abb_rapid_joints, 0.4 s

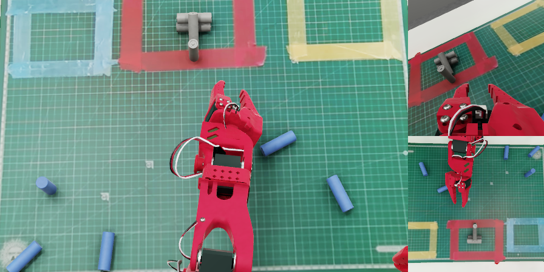R joints 7 -10 48 0 74, 271 -24 72, 79 -9 -61, -31 -91 -26, 24. Camera -10 1 871, 26 1 -96, 0 -100 -1
MoveAbsJ [6.7,-10.1,47.7,-0.1,73.6], vmax, fine, tool0;
g_MoveTo 23.8;

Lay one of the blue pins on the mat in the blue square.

MoveAbsJ [12.5,-14.1,43.3,19.4,65.1], vmax, fine, tool0;
g_MoveTo 23.1;
